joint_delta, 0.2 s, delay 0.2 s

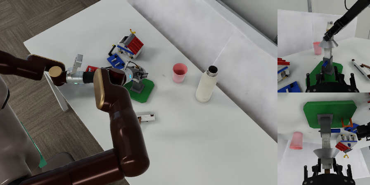R joints 98 19 -109 -85 -56 -19 37, 568 41 168, 62 33 -71, -46 89 0, 31. L joints -24 50 61 -90 -48 -26 0, 494 110 95, 78 -62 0, -62 -78 -1, 25. Camera 154 -519 1218, 30 39 -87, 80 -60 0

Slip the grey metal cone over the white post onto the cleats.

R489496494506491509495469 L500500500500500500500501
